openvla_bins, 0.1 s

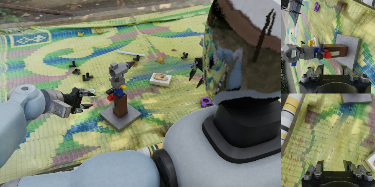R 238 -48 1182, -29 71 65, -57 -67 48, 48. L -183 24 1018, 47 -1 88, -31 93 18, 39. Camera 883, 0 -75 -66

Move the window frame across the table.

138 127 133 128 125 114 118 128 128 128 128 128 128 96
